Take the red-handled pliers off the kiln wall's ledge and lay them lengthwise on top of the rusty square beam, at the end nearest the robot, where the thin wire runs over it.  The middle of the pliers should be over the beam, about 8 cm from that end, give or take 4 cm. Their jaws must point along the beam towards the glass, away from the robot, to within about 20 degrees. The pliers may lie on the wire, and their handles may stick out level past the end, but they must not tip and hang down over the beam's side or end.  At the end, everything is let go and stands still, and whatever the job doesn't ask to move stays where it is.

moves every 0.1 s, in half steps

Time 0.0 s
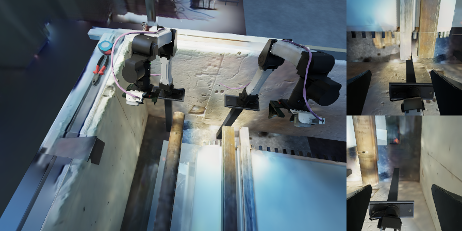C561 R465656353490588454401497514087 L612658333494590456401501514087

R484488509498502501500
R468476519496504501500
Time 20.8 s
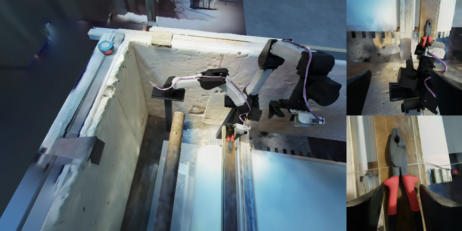C561 R587740343472557422404490527052 L612658333494590456401501514087

R491500497
R493500498
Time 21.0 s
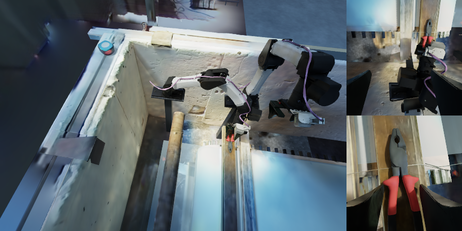C561 R587740343472556422404490527052 L612658333494590456401501514087

R496498499
R497500499
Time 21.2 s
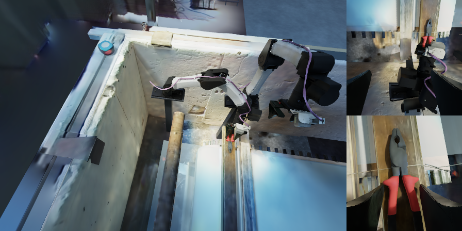C561 R586740343472555422404490527052 L612658333494590456401501514087

hold
R498498501
hold
R500496500500500500514
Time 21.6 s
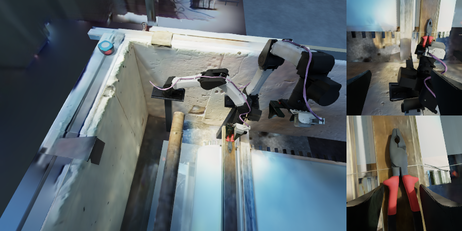C561 R586740343472555422404490528052 L612658333494590456401501514087

R500496500
R500496500500500500526
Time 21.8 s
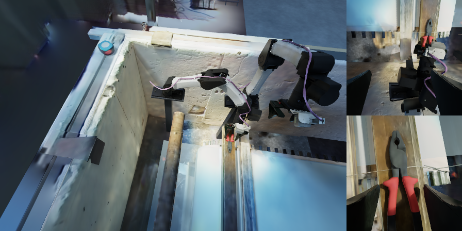C561 R586740343471554421405490528067 L612658333494590456401501514087

R503498501501498497515
R503500503503498497508
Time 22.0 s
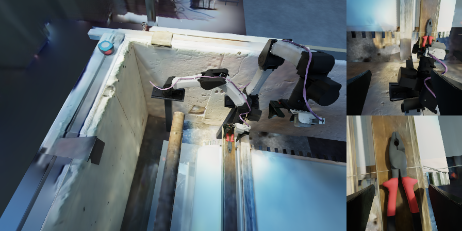C561 R586740343471554421405489528078 L612658333494590456401501514087

R501500504
R503498503
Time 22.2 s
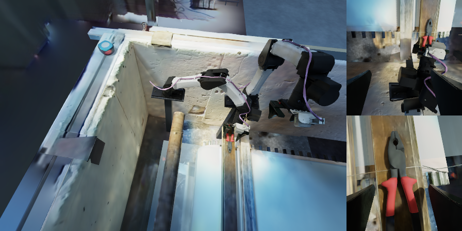C561 R586740343471554421405489528078 L612658333494590456401501514087

R503498503
R507486502503498495500
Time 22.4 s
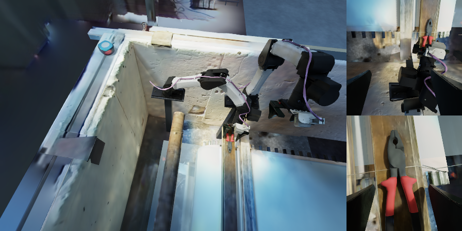C561 R585740343471554421405489528078 L612658333494590456401501514087

R511470501500498494500
R516448497497500490500
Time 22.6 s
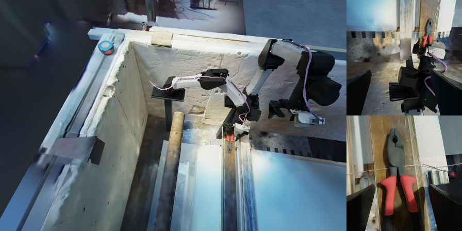C561 R585741343471555421405489527078 L612658333494590456401501514087

R519428494495500485500
R526400490491500480500
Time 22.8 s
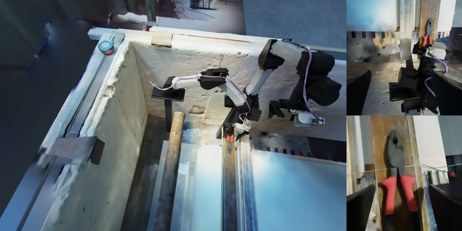C561 R586738343472555421404490527078 L612658333494590456401501514087

R529380486490500476500
R527376487490500476500
